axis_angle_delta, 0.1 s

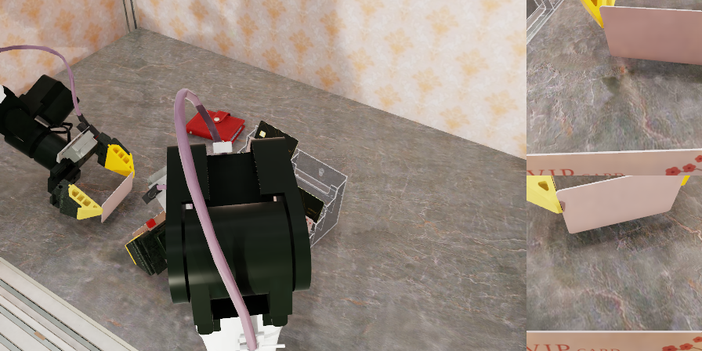R 242 28 52, 11 87 -47, 99 -13 -1, 85. L 261 150 52, 15 -91 -39, -99 -14 -5, 85. Camera -122 -392 652, 62 40 -68, 54 -84 0

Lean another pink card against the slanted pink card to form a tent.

right position: 0.1 0.1 0.1; rotation: 0.35 -0.67 -0.66 0.3; gripper: 8.1
left position: -0.7 -0.6 0.6; rotation: -0.77 0.29 -0.57 3.4; gripper: 8.2
